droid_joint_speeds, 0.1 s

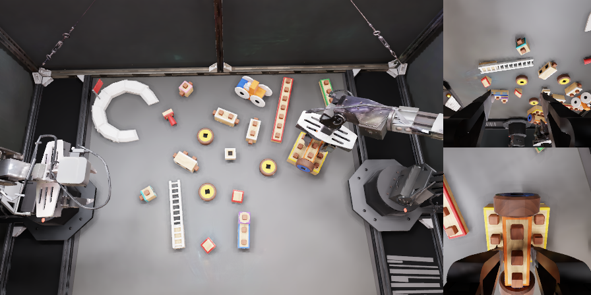R joints -34 -13 45 -1 59 85, 129 -263 76, -1 0 -100, -49 -87 0, 31. L joints -4 -50 39 -177 -77 176, 0 290 240, 0 -45 -89, 100 0 0, 56. Camera -146 0 925, 31 0 -95, -3 -100 -1

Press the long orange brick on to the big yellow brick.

[0.00, 0.04, -0.06, 0.00, 0.03, 0.00, 1.00, 0.04, 0.01, 0.00, -0.02, 0.02, 0.04, 0.00]
